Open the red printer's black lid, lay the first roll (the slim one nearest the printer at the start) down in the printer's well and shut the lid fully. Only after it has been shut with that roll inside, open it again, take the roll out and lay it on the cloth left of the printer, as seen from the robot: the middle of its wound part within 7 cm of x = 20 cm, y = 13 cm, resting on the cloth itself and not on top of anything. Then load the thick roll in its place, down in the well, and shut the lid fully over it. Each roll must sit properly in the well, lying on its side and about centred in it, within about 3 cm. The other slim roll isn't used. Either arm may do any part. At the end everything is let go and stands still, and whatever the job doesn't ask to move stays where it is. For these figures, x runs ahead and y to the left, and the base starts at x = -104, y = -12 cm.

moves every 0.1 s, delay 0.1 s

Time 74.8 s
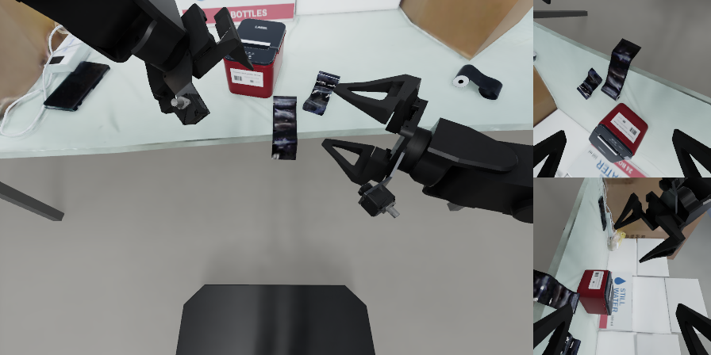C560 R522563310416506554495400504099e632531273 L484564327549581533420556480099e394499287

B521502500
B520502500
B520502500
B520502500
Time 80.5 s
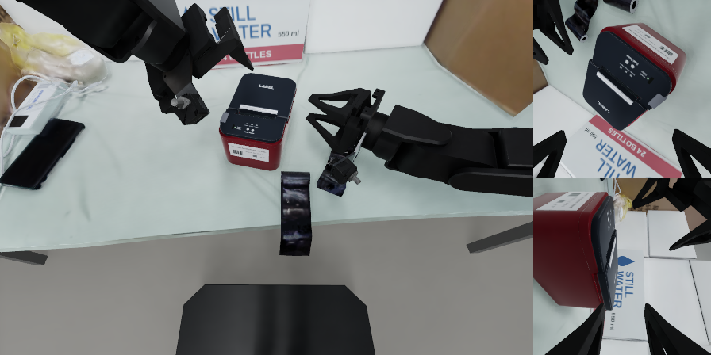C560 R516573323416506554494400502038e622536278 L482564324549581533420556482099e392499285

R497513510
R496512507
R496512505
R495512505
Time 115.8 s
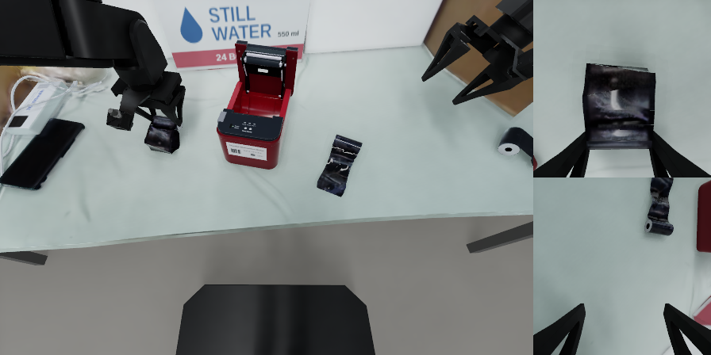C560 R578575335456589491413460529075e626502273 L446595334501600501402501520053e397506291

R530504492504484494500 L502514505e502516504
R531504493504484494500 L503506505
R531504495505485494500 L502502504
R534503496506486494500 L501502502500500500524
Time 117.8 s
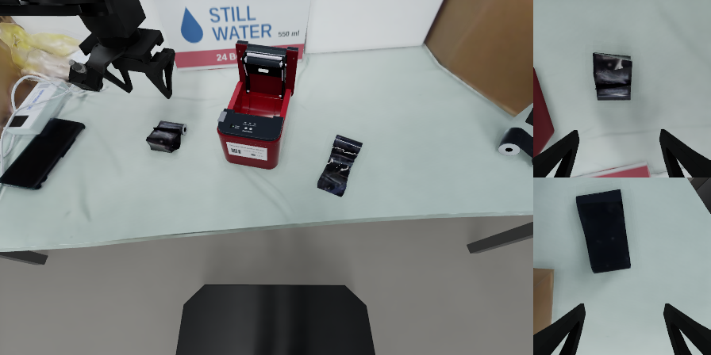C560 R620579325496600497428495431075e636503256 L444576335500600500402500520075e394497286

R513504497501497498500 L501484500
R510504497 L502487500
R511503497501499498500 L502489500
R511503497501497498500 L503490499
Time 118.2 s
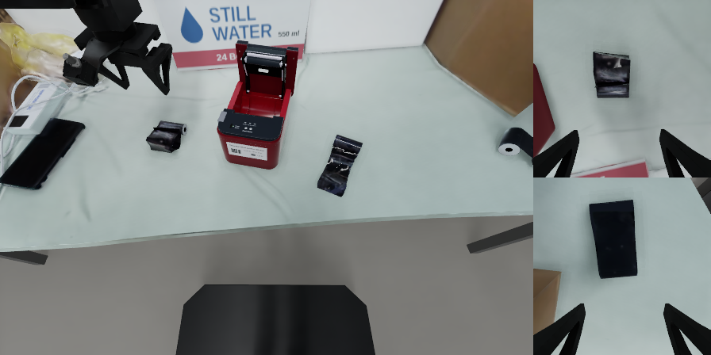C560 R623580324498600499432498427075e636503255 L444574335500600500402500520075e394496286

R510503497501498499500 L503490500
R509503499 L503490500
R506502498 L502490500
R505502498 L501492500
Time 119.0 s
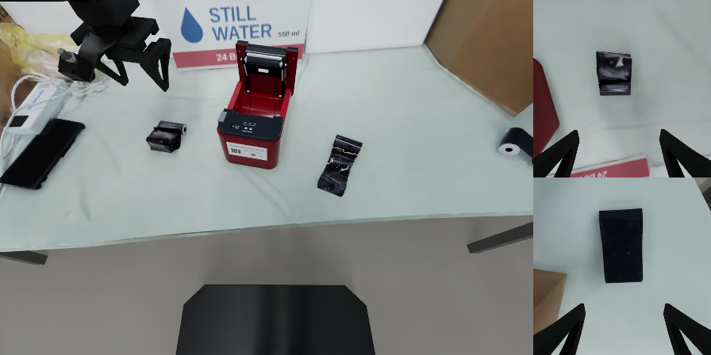C560 R625580324499600500434500425075e637503254 L444572335501600501402501521075e394495285

hold
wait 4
R500504500500499500500
R499508501
R498516501499497500500
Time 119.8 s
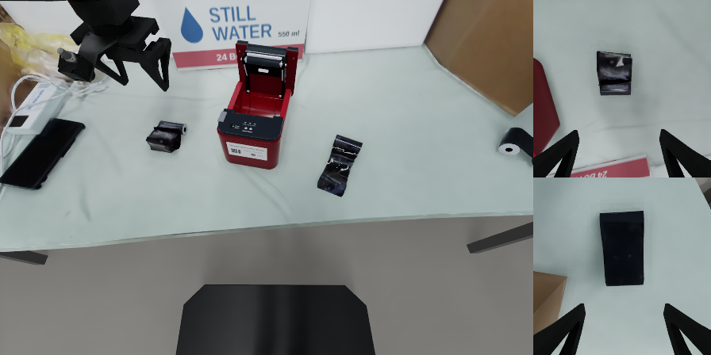C560 R626582324500600500434500425075e637504255 L444572335501600501402501521075e394494285

R498521501499496500500
R497525502499497500500
R497523501e498512509
R498518500499498499500e499511506
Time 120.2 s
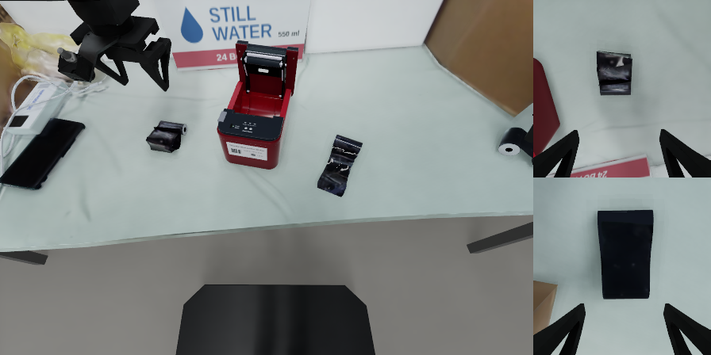C560 R626590324499600500437500422075e636506257 L444572335501600501402501521075e394494285

R497514502
R497509504
R497509503
R497508502
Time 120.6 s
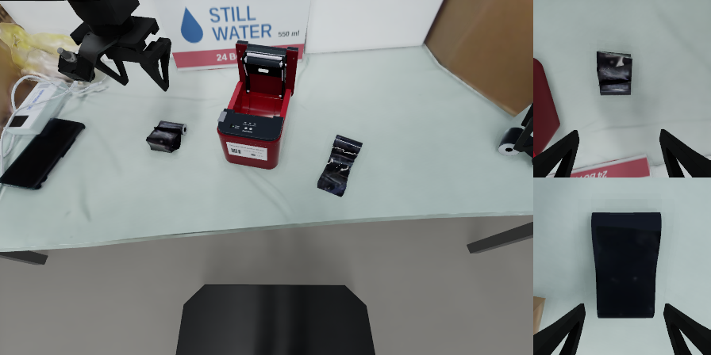C560 R626595324500600500438500422075e636510259 L444572335501600501402501521075e394494285

R498508502
R497507503
R497507502
R497506501
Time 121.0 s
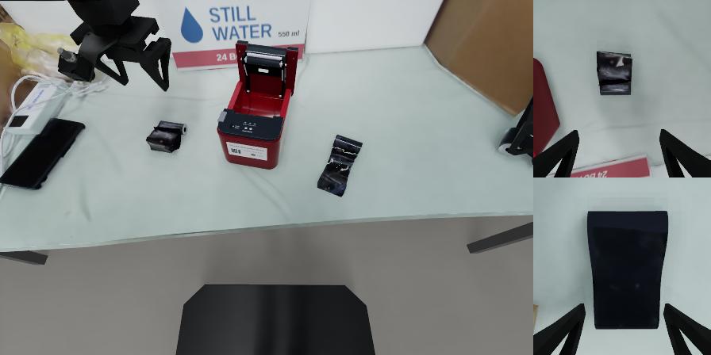C560 R626598324500600500438500422075e635511260 L444572335501600501402501521075e394494285

R498505501
R498503501
R497501501
R497500502
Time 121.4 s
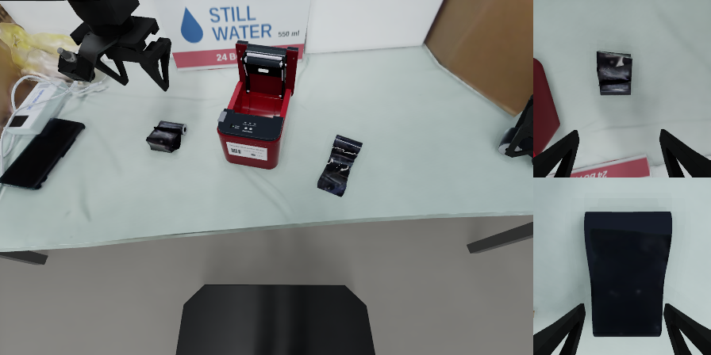C560 R626600324500600500438500422075e635511260 L444572335501600501402501521075e394494285

R497501502
R497500501
hold
hold
hold
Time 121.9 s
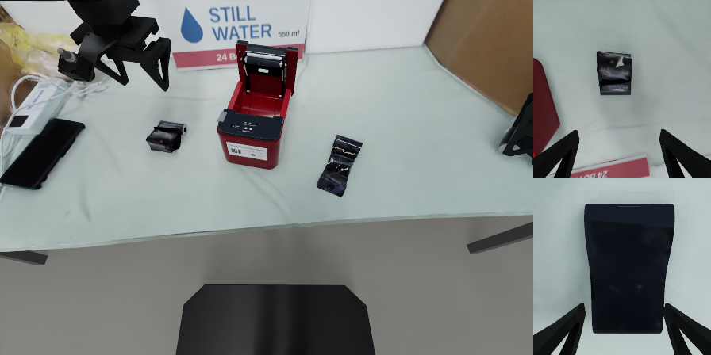C560 R625600324500600500438500421075e635511261 L444572335501600501402501521075e394494285

R500499500500500501470
R500499500500500500470
R501500500500500500482
R500500500500500500492
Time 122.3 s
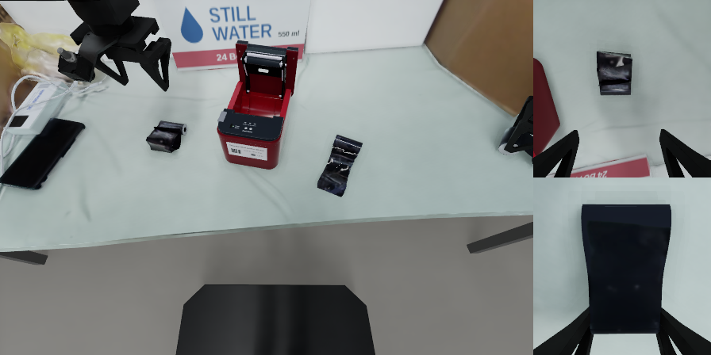C560 R625600324500600500438500421053e635511261 L444572335501600501402501521075e394494285

R500499500500500500492
R500499500500500500492
R499493500
R498486500
R493472500
R489459501502501501490
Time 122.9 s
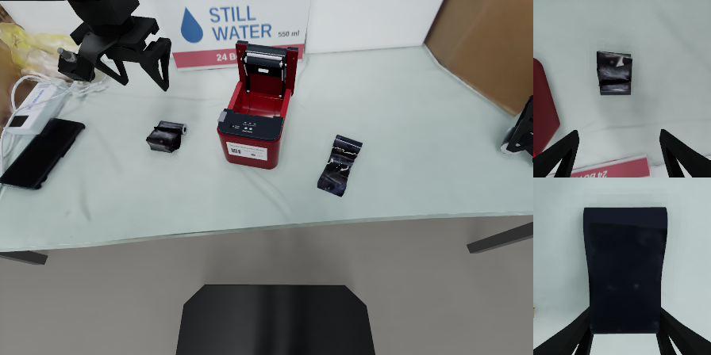C560 R626597324501600498437499422053e635510260 L444572335501600501402501521075e394494285

R476457499502503503490
R463460499501504504490
R457468499500503504490
R458473500501503503490
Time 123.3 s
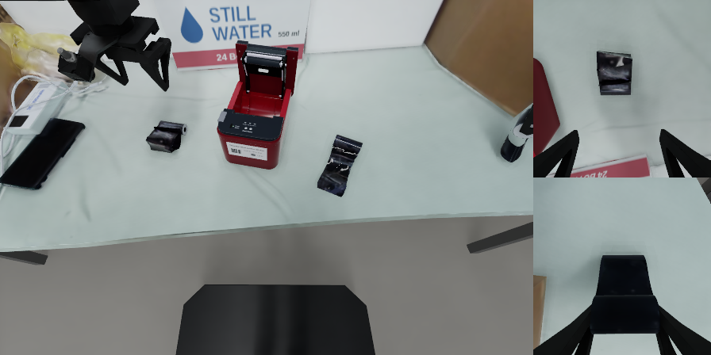C560 R618584323498600497431497428053e637506256 L444572335501600501402501521075e393494285

R460477499500503503490
R470483499
R470483501501500502490
R466480500500504502490
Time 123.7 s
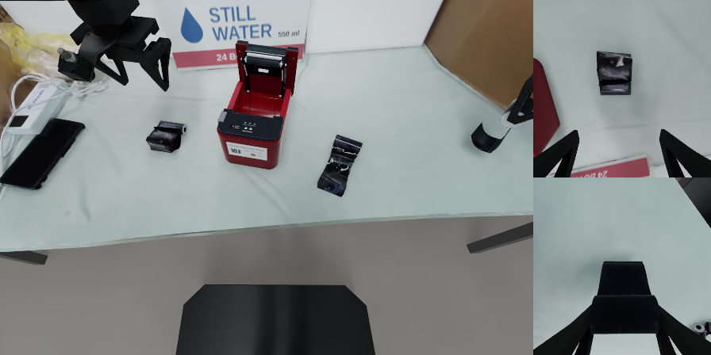C560 R607578323495600496425493434053e636504256 L444572335501600501402501521075e393494285

R458475500501503503490e493483507
R468481500e494484506
R472484498500500500490
R469487495498505502490
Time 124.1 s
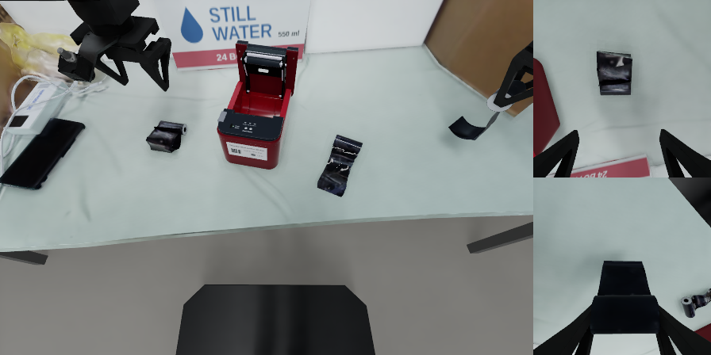C560 R596570324491600498421492440053e634500258 L444572335501600501402501521075e393494285

R461482495499503502490
R470484498
R470486498501500501490
R466485499500505502490
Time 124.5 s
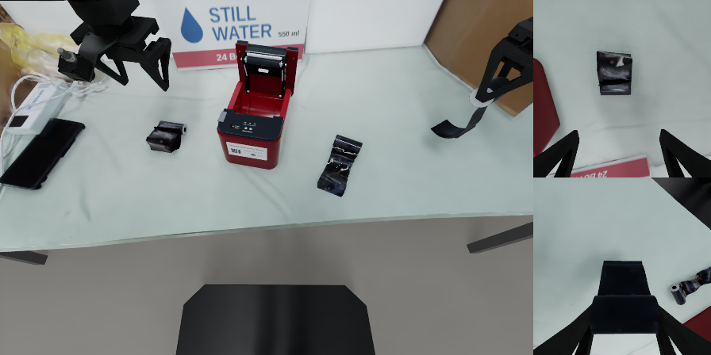C560 R586567323489599495416488447053e632497261 L444572335501600501402501521075e393494285

R456482498501504502490e485482516
R469486499e488483511
R473489497501501500490
R469495496500507501490
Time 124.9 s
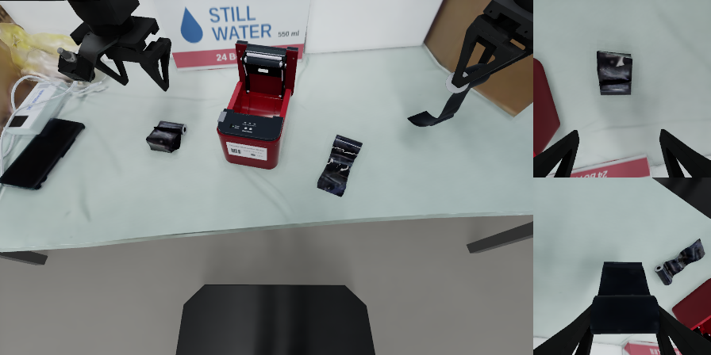C560 R574562325486599497412487455053e628493266 L444572335501600501402501521075e393494285

R459492496501506500490
R468493494
R469491497501500501490
R467490499501506502490
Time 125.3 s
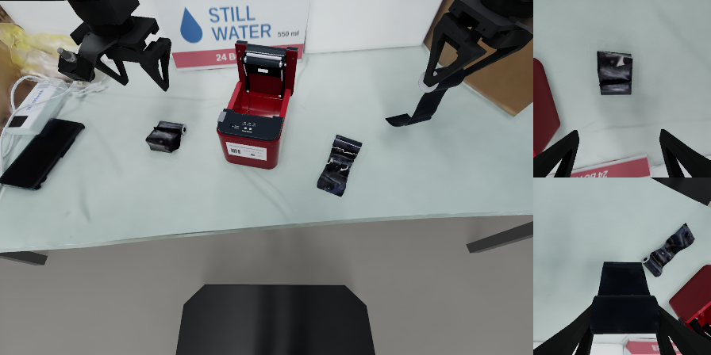C560 R564561324486599498407486465053e622490273 L444572335501600501402501521075e393494285

R457489499502506501490
R468493495
R471494495500501501490
R468494496500506501490
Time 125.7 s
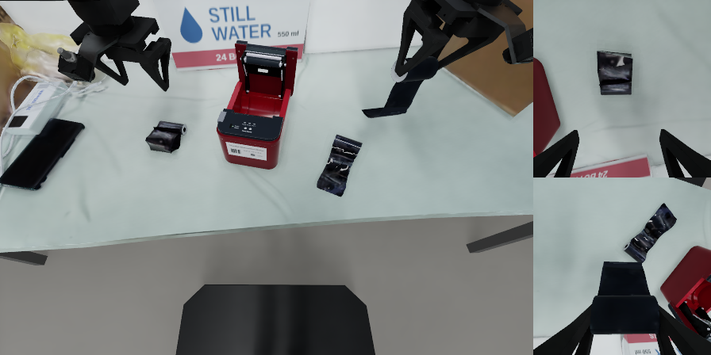C560 R552558325484599501404485475053e616488279 L444572335501600501402501521075e393494285

R457493497501505501490e472492523
R468497494
R474496496500502500490
R470494498500508501490
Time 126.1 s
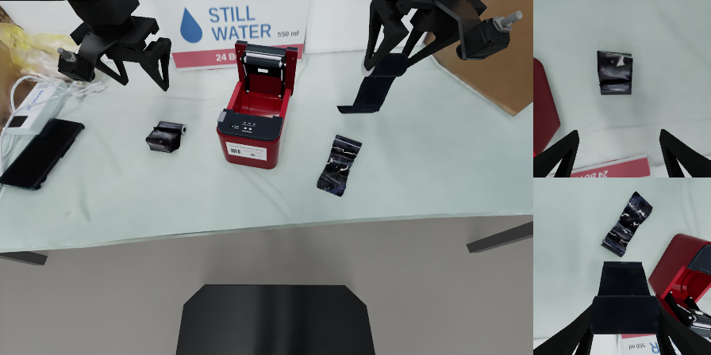C560 R541556326484599503403484484053e608486286 L444572335501600501402501521075e393494285

R457494498500506502490
R470497498
R474496503500505501490
R471495506500509500490
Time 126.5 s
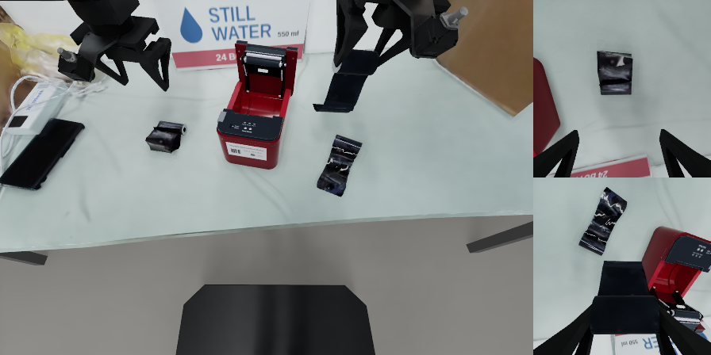C560 R529554325484599505402484493053e599487292 L444572335501600501402501521075e393494285

R457496505500507501490
R471498502500504501490
R474498505500504501490e476498510
R472497509500508499490e468496511
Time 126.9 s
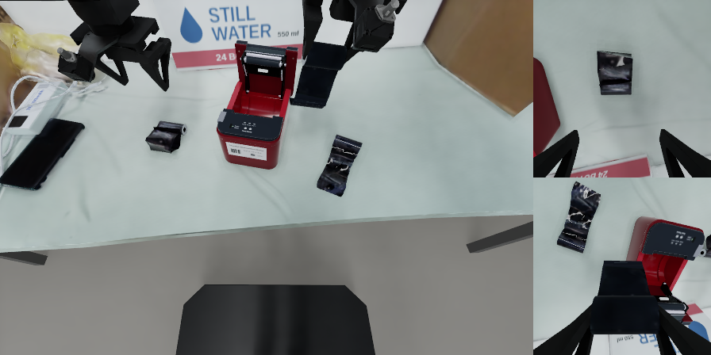C560 R518554326484598507401484502053e589490299 L444572335501600501402501521075e393494285

R461494514502508498490
R472494508500505500490
R474501507499505500490e473500508
R474506509499508498490e465501508
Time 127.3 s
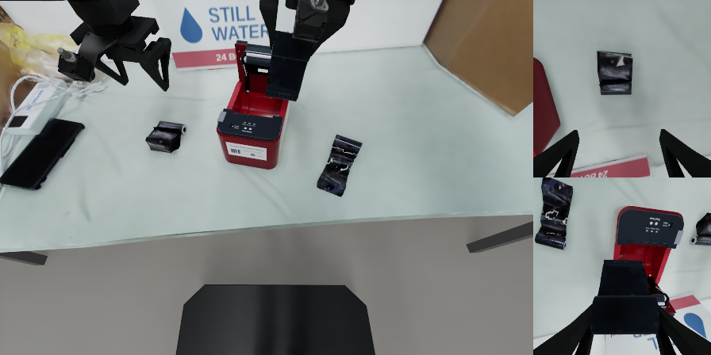C560 R506552330487599510402486510053e576490304 L444572335501600501402501521075e393494285

R468504512501507497490
R474517506498505496490
R481530503497505495490
R488529501497504495490e473508505
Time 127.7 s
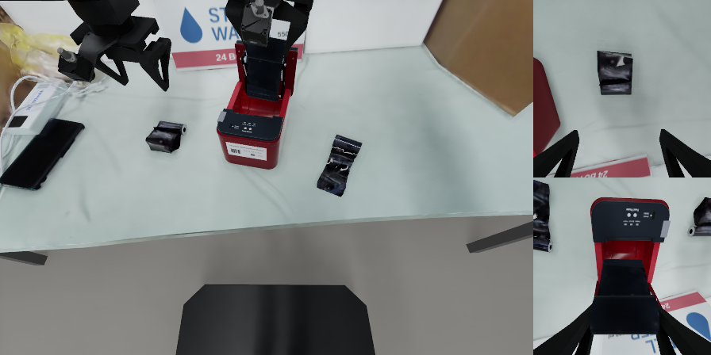C560 R497557333493599511402491519053e564492307 L444572335501600501402501521075e393494285

R493526501499502495490
R500523501499501496490
R500525497497501498490e491504501
R499522498e489497500
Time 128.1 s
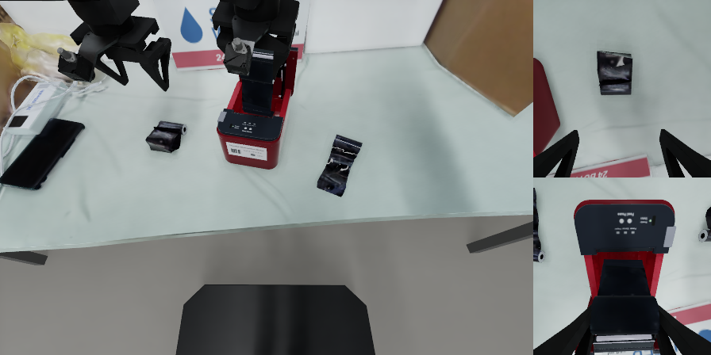C560 R494566333497600509402496521053e558496308 L444572335501600501402501521075e393494285

R501514501501500497490
R501506503
R499506499
R500508498499500499490e488485496
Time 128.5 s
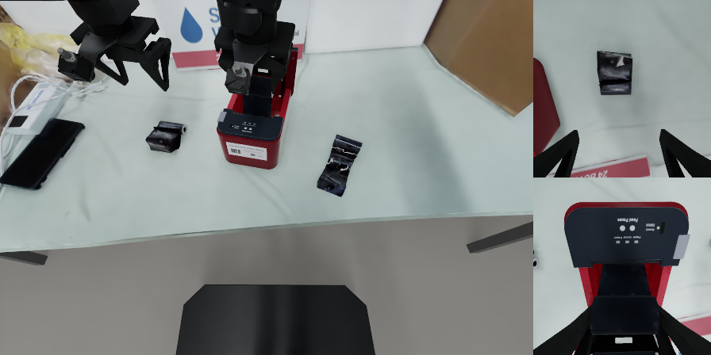C560 R494572333499600510402497521053e555496309 L444572335501600501402501521075e393494285

R499510497e486482495
R506504505503500495490
R501500505
R499502500e490488496
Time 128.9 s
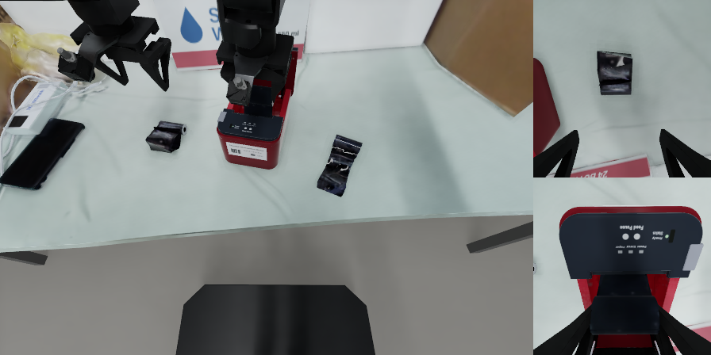C560 R494576332501600508402499521053e552493308 L444572335501600501402501521075e393494285

R498501499e490487496
R503496504502500497490
R501495503
R500496502
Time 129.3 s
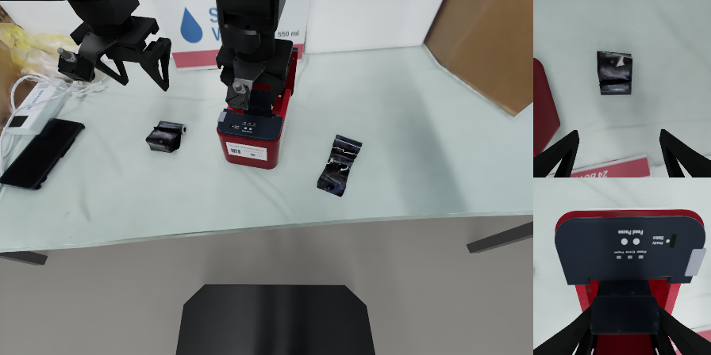C560 R494577332501600507402499522053e550491307 L444572335501600501402501521075e393494285

R499496502
R499496502
R499497501
hold
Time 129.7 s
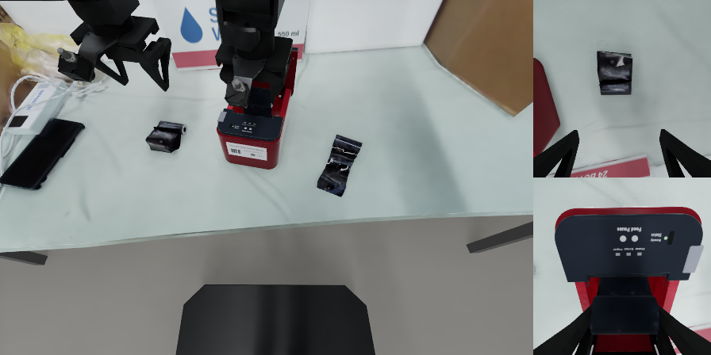C560 R494577332501600508402499522053e550491307 L444572335501600501402501521075e393494285

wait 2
R500505501
R499510502
R499518503
R500527502e489511503
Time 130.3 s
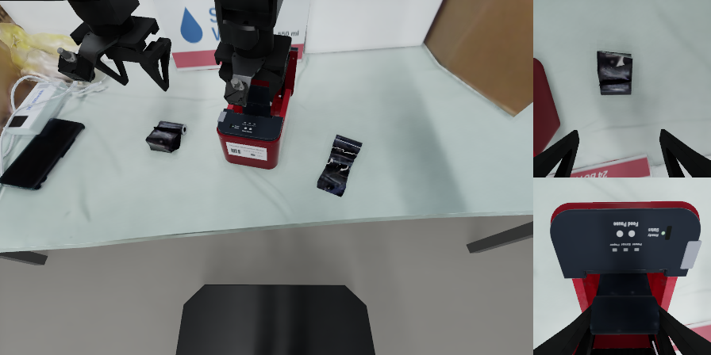C560 R493577333500600510402498522053e549491307 L444572335501600501402501521075e393494285

R502532499e490514504
R504529499
R501526499
R502525499
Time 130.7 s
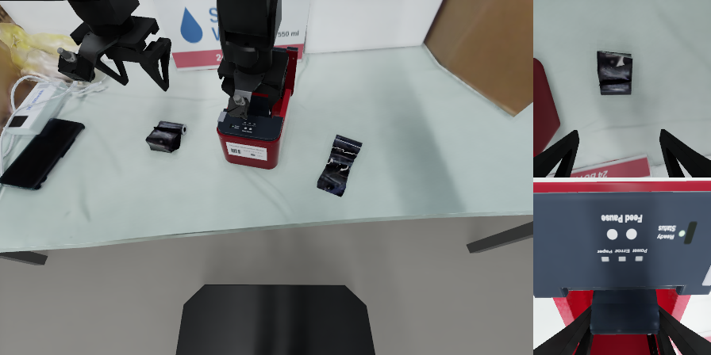C560 R493585335501600510402498522053e547494308 L444572335501600501402501521075e393494285

R501521499
R502518498
R502515498
R501513497
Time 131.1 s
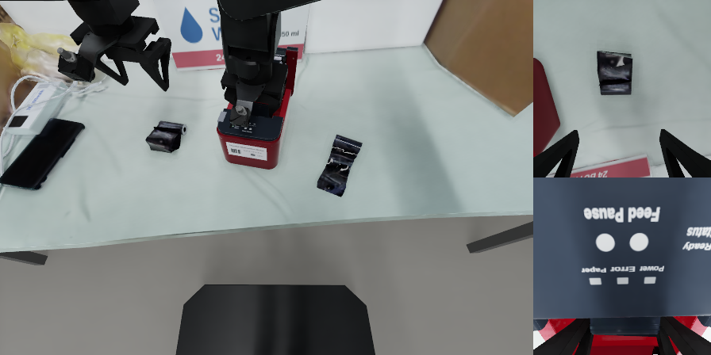C560 R493590336501600509402499522053e546498309 L444572335501600501402501521075e393494285

R501510497499500499514e503512503
R501509496499499499509e503511503
R498508494498500501507
R499505497
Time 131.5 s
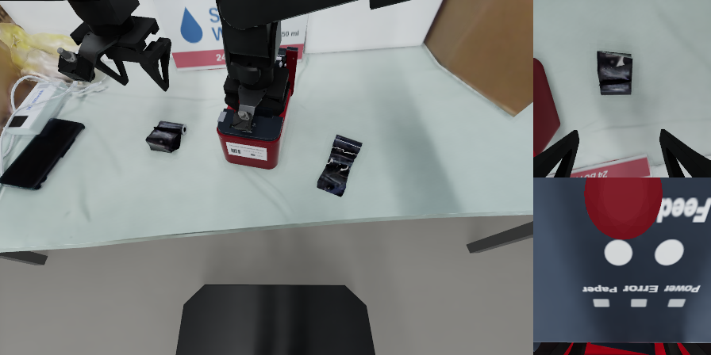C560 R494592336503599510402501522062e546500309 L444572335501600501402501521075e393494285

R499505496
R500505496
R500501496
R500495496
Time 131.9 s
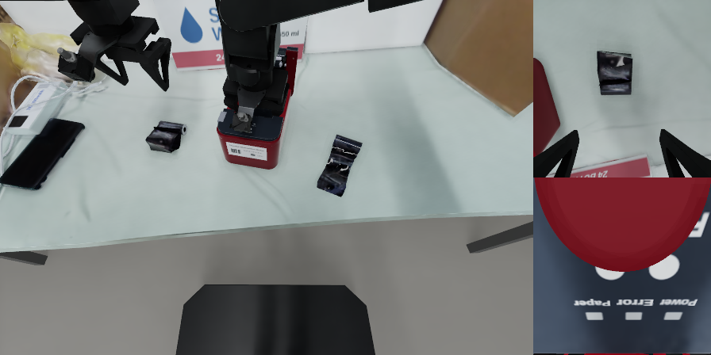C560 R494593335502600509402500522062e546500309 L444572335501600501402501521075e393494285

R499481496
R500469496
R501456498500500501500
R502452497500501502500
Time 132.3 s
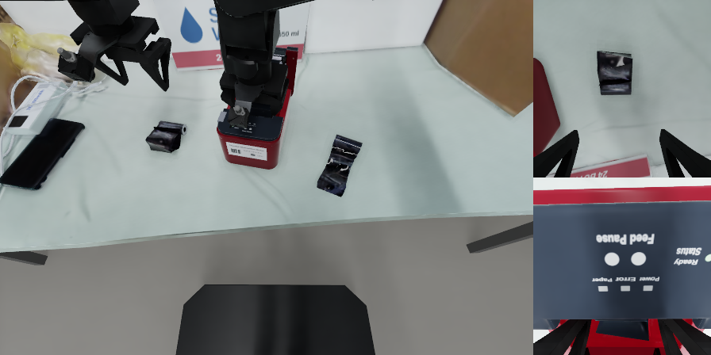C560 R493586333502600507403501523062e547497309 L444572335501600501402501521075e393494285

R506461495497506502500
R510469493494509503500e509470490
R513478495492513504478e509473490
R522479502494515501478
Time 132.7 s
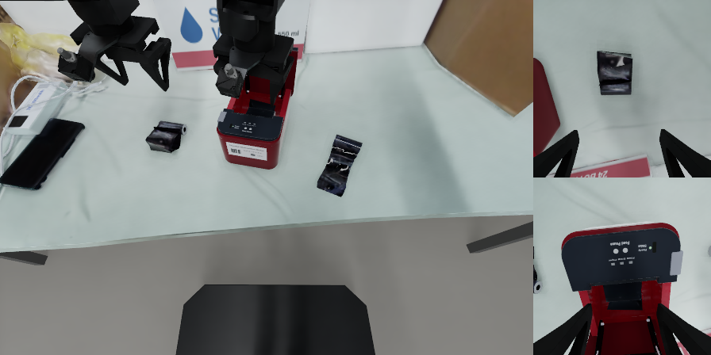C560 R493573328496600497405497532057e551488306 L444572335501600501402501521075e393494285

R522485503492516503488
R521489504492516504500
R519490507493516506500
R519492508494516507500
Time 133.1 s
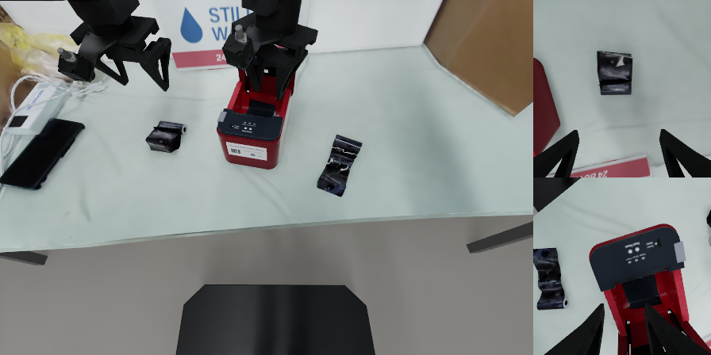C560 R499569326488598484414498551038e558484304 L444572335501600501402501521075e393494285

R519494508494516508500
R520495508494516508500
R519496506493516508500
R520498505493515508500
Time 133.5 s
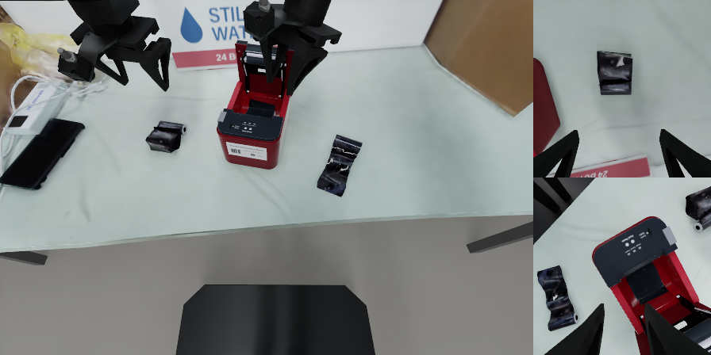C560 R504567327471593477428494569038e568484303 L444572335501600501402501521075e393494285

R519499503493515508500
R518500501492515508500e536514496
R519502499491514508500e536518496
R515503496490514511500
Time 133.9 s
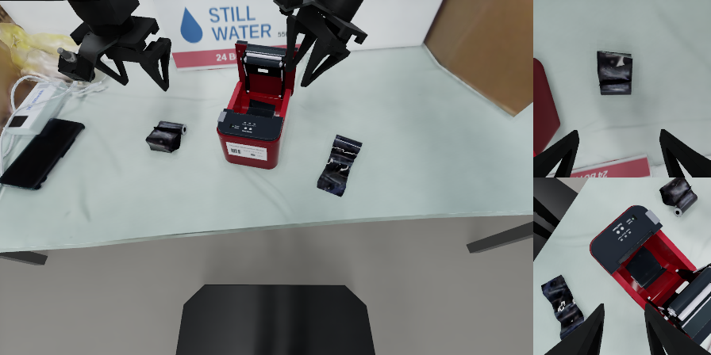C560 R511565330455587478446494584038e579486301 L444572335501600501402501521075e393494285

R514501497492513509500
R514501496492513509500
R512504500494513510500e533522492
R512508502495512511500e535527491
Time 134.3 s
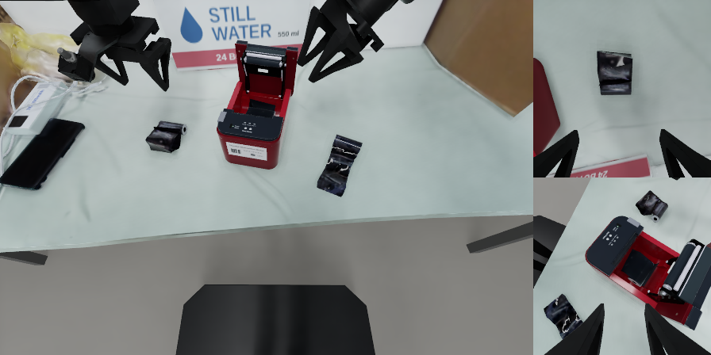C560 R515564332438576481465495594038e591491299 L444572335501600501402501521075e393494285

R505505505498512515500
R502501509501511514500
R502500509502511514500
R503504510502511513500
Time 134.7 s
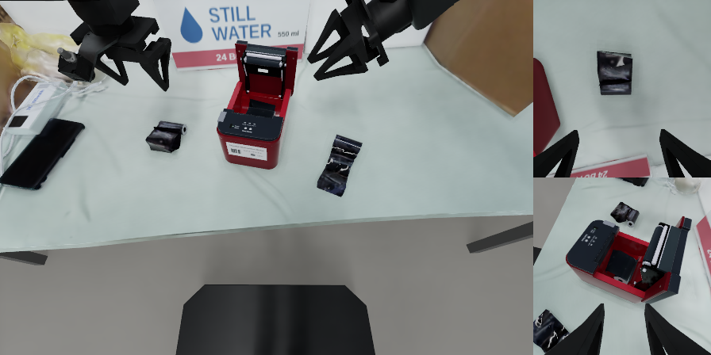C560 R517565338422562494485490598038e602501295 L444572335501600501402501521075e393494285

R504505508502510513500
R502503507502509512500
R501502503501506508500
R500502500501505506500
